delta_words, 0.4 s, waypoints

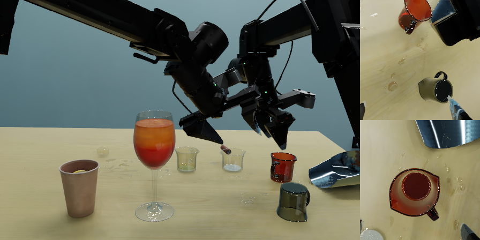R 224 218 730, 31 95 4, 8 2 -100, 87. L 114 174 613, 60 75 28, 77 -44 -46, 78. Camera 320, 0 23 97, 100 0 0

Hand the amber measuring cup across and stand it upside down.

R right 3 up 3 near 2 cw 1 tipright 2 open 1 L left 72 up 79 away 55 tipnear 12 cw 22 tipright 26 close 1
